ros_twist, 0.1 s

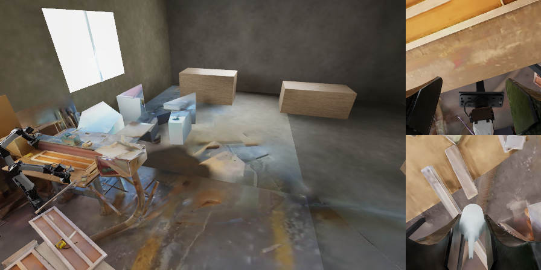R 285 -365 89, 57 -12 -81, -21 -98 0, 28. L 274 272 300, 45 -2 -89, 0 -100 2, 87. Camera -186 -2428 1556, 71 50 -50, 58 -82 0

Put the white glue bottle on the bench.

right_twist: {linear: {x: 0.033, y: 0.077, z: 0.002}, angular: {x: 0.01, y: 0.01, z: 0.20}}
right_gripper: {position: 0.012}
left_twist: {linear: {x: 0.000, y: 0.000, z: 0.000}, angular: {x: 0.00, y: 0.00, z: 0.00}}
left_gripper: {position: 0.087}
